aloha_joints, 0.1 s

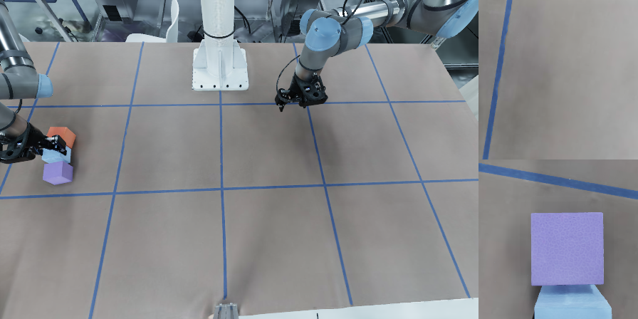R joints 58 -93 93 -62 127 32, 455 -614 51, -1 1 -100, 15 -99 -1, 57. L joints -32 -105 -121 -86 -111 -75, 344 264 146, 0 0 -100, 15 -99 0, 87. Camera 855 -2 821, -41 7 -91, 6 100 5
[-0.553, -1.828, -2.119, -1.500, -1.943, -1.314, 0.99, 1.018, -1.629, 1.625, -1.082, 2.208, 0.562, 0.65]

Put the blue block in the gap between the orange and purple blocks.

[-0.553, -1.828, -2.119, -1.500, -1.943, -1.314, 1.00, 1.001, -1.619, 1.592, -1.048, 2.199, 0.579, 0.19]
